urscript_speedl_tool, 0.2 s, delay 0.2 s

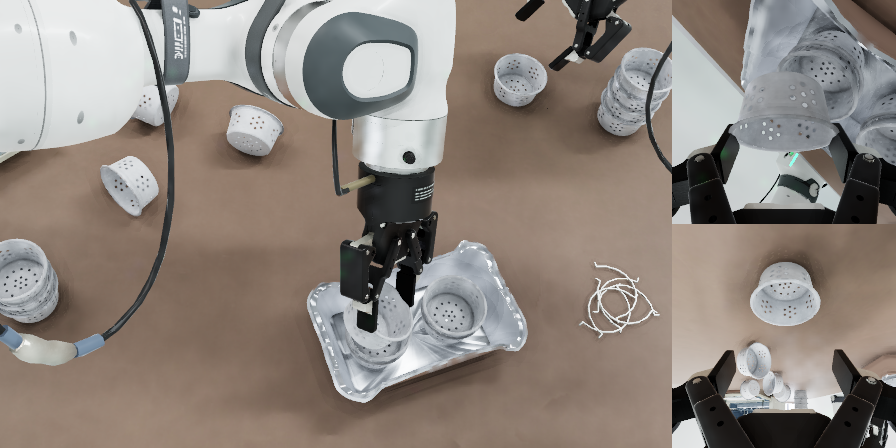R 315 770 702, -57 79 -23, 38 1 -92, 87. L 105 761 312, 1 77 -64, 64 49 59, 70. Camera 867, 6 88 48, 100 -7 0

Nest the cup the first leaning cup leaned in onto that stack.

speedl(in_tool([0.005, 0.000, 0.004, -0.01, 0.00, 0.01]), a=5) # right
rq_move(1) # right
speedl(in_tool([0.000, 0.000, 0.000, 0.00, 0.00, 0.00]), a=5) # left
rq_move(170) # left
